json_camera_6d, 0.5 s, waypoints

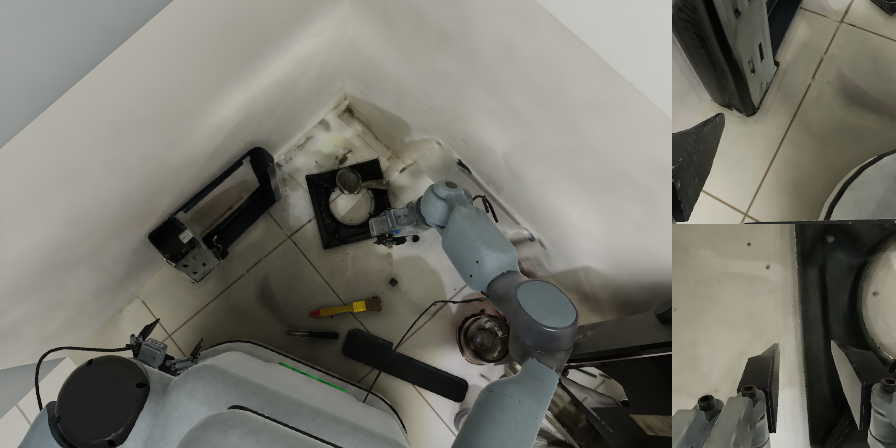R 101 31 1315, -43 24 87, -24 -96 15, 33. L -329 221 1071, 26 -53 81, 93 37 -6, 101. Camera 1358, 0 -16 -99
{"right": {"position": [0.101, 0.031, 1.315], "rotation": [-0.872, 0.144, -0.467, -0.238, -0.960, 0.148], "gripper": 0.033}, "left": {"position": [-0.329, 0.221, 1.071], "rotation": [0.264, -0.763, -0.590, 0.929, 0.366, -0.057], "gripper": 0.101}}

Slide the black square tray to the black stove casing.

{"right": {"position": [0.102, 0.026, 1.345], "rotation": [-0.872, 0.147, -0.468, -0.240, -0.960, 0.145], "gripper": 0.034}, "left": {"position": [-0.329, 0.221, 1.071], "rotation": [0.264, -0.764, -0.589, 0.929, 0.365, -0.056], "gripper": 0.101}}
